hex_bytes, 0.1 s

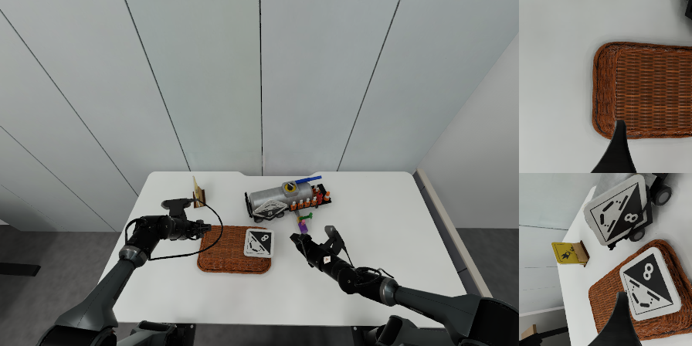R 115 750 315, -49 54 68, 50 82 -29, 60. L -230 727 350, 14 91 38, 99 -16 1, 59. Camera 955, -1 77 63, 100 2 0

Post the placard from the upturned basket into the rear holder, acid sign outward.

7388588577F18708946707E573279A8758A77FB66D
